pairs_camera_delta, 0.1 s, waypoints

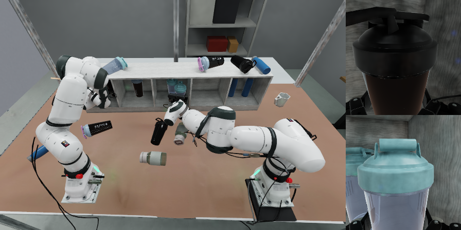R 62 -168 1353, 27 -62 73, 96 17 -21, 77. L -507 -235 1419, 33 -49 80, 94 20 -27, 77. Camera 967, -1 -71 -70

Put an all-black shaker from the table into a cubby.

R: position x=-5 y=-1 z=+9 rotation rx=-0.3 ry=-0.8 rz=-1.2 grip=-41 | L: position x=-5 y=+2 z=+7 rotation rx=-0.9 ry=-2.1 rz=+1.6 grip=-40
